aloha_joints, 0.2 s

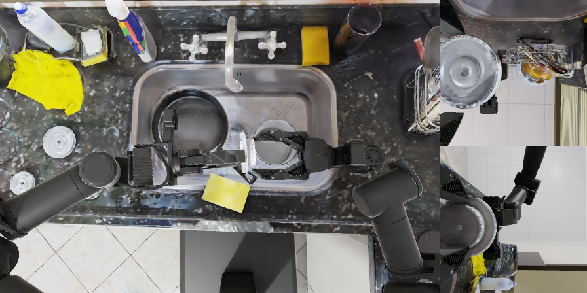R joints -2 -35 5 -120 -42 17 65, 363 -40 337, 1 100 6, 100 -1 0, 62. L joints -77 63 -96 -118 153 28 -17, 351 -31 340, 8 -100 0, 0 0 100, 101. Camera 291 -3 1017, 13 6 -99, 0 -100 -6
[-1.343, 1.106, -1.684, -2.063, 2.677, 0.491, -0.303, 0.94, -0.026, -0.619, 0.086, -2.102, -0.725, 0.292, 1.141, 0.58]

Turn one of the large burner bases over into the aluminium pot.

[-1.340, 1.110, -1.685, -2.063, 2.676, 0.476, -0.306, 1.00, -0.029, -0.617, 0.089, -2.100, -0.728, 0.291, 1.149, 0.20]
